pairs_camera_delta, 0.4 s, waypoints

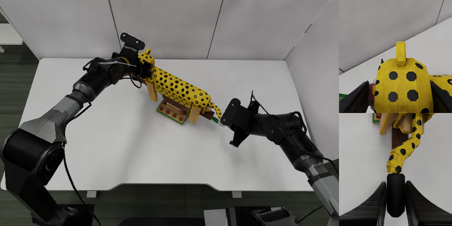R 199 30 710, -25 0 97, 50 -85 14, 19. L -97 -177 776, 32 -30 90, 87 48 -15, 61. Camera 856, 2 -43 -90

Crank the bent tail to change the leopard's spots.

R: position x=-1 y=+10 z=+11 rotation rx=+0.1 ry=+0.0 rz=-0.2 grip=-6 | L: position x=+0 y=+0 z=+0 grip=-40
